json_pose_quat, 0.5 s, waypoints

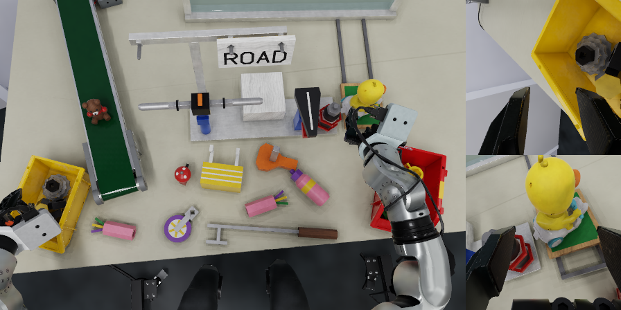R 423 -264 111, 87 -14 -48, -25 -95 -19, 71. L 262 394 124, 80 7 -60, -57 -24 -78, 36. Camera 138 14 821, 28 0 -96, -2 -100 0
{"right": {"position": [0.423, -0.264, 0.111], "rotation": [0.016, -0.844, 0.159, -0.511], "gripper": 0.071}, "left": {"position": [0.262, 0.394, 0.124], "rotation": [0.298, -0.714, 0.539, -0.333], "gripper": 0.036}}

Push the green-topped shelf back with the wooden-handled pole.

{"right": {"position": [0.392, -0.238, 0.107], "rotation": [0.136, -0.830, -0.015, -0.540], "gripper": 0.061}, "left": {"gripper": 0.037}}
